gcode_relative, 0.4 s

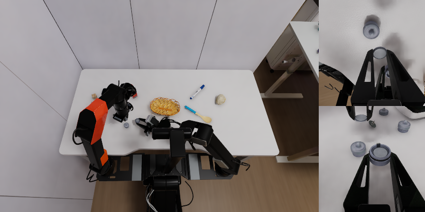R 231 146 53, 43 89 -16, 90 -43 0, 25. L 235 215 85, -1 1 -100, 90 -44 -1, 18. Camera -167 38 937, 49 -1 -87, 0 -100 1

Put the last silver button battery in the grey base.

T1 G91 G1 X0.0 Y0.0 Z0.0 A0.0 B0.0 C0.0 S0.0
T2 G91 G1 X-1.6 Y-43.7 Z-1.2 A-0.1 B0.0 C-8.9 S12.1
